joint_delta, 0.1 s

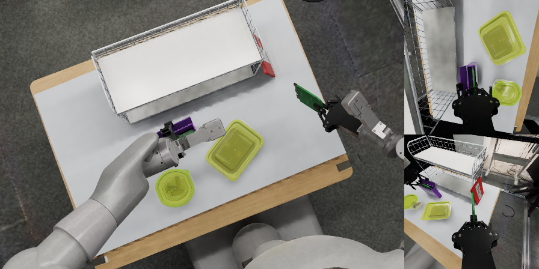R joints -17 86 -44 -120 58 -13 -15, 324 -248 190, 72 40 -57, 48 -88 0, 4. L joints -75 39 114 -96 -40 40 -19, 388 116 119, 17 -20 -97, -99 -5 -16, 4. Camera 285 88 1378, 7 -3 -100, -38 -92 0

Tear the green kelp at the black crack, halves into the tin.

R500500500500500500500496 L508506505510508472499496
